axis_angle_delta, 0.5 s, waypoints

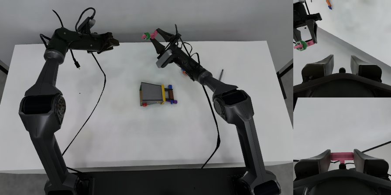R 592 7 237, 65 71 27, -24 53 -82, 43. L 542 184 251, 39 -63 -67, 1 73 -68, 32. Camera 20 38 954, 38 2 -93, -1 -100 -2

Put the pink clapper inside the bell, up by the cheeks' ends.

right position: 1.1 1.5 1.7; rotation: 0.29 -0.03 -0.96 23.4; gripper: 0.0
left position: 1.3 0.8 -1.2; rotation: -0.69 0.28 0.67 8.0; gripper: 3.2
